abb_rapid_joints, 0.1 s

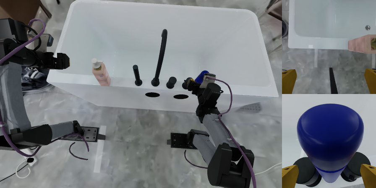R joints -6 61 17 16 2 1, 318 -348 113, 87 -12 -47, -14 -99 0, 83. L joints 14 78 97 -84 7 10, 274 357 304, 45 -1 -89, 3 -100 2, 93. Camera -33 -27 837, 33 1 -94, 7 -100 1
T_ROB_R: MoveAbsJ [-6.0,61.2,16.9,16.0,1.6,1.1], vmax, fine, tool0;
T_ROB_R: g_MoveTo 83.3;
T_ROB_L: MoveAbsJ [13.6,77.9,97.2,-83.7,6.6,10.0], vmax, fine, tool0;
T_ROB_L: g_MoveTo 93.0;

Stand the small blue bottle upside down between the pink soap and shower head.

T_ROB_R: MoveAbsJ [-6.4,65.5,19.1,20.3,1.3,0.9], vmax, fine, tool0;
T_ROB_R: g_MoveTo 82.4;
